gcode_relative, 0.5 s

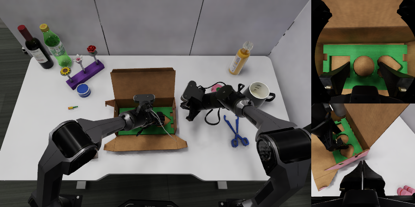R 377 -121 85, 25 55 -80, 91 -42 -1, 0. L 340 29 16, 32 1 -95, 4 -100 0, 82. Camera -7 -13 853, 45 1 -89, 2 -100 0

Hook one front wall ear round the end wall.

T1 G91 G1 X-33.7 Y2.5 Z14.4 A-5.0 B4.1 C-9.4 S15.0
T2 G91 G1 X0.0 Y0.0 Z0.0 A0.0 B0.0 C0.0 S76.4
